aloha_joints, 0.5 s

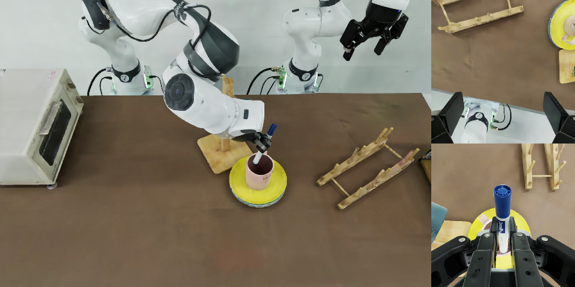R joints 26 37 6 -64 39 104 -96, 582 116 243, -25 59 -77, 88 46 7, 14. L joints -3 -18 -2 -104 -1 85 -17, 437 361 403, 0 0 -100, 25 -97 0, 87. Camera 1066 -35 892, -59 2 -81, 3 100 1
[-0.056, -0.320, -0.038, -1.822, -0.017, 1.487, -0.302, 0.99, 0.452, 0.643, 0.100, -1.114, 0.674, 1.814, -1.683, 0.16]

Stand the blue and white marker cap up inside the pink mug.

[-0.056, -0.320, -0.038, -1.822, -0.017, 1.487, -0.302, 0.99, 0.422, 0.608, 0.144, -1.275, 0.842, 1.972, -1.638, 0.00]
